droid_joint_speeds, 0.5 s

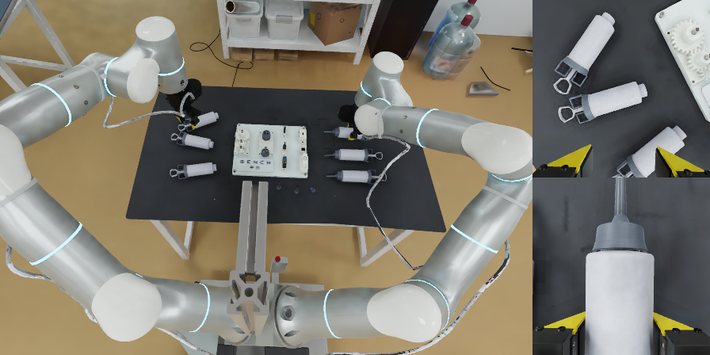R joints 15 -42 -15 97 -40 36 -58, 703 -332 38, 0 7 -100, 100 1 0, 43. L joints -19 -29 20 89 38 18 12, 598 303 188, 0 0 -100, -49 -87 0, 49. Camera -95 20 1034, 49 0 -87, 4 -100 3

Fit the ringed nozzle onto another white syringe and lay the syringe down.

[0.01, -0.04, -0.05, 0.01, -0.06, 0.02, 0.05, 0.66, 0.00, 0.00, 0.00, 0.00, 0.00, 0.00, 0.00, 0.41]
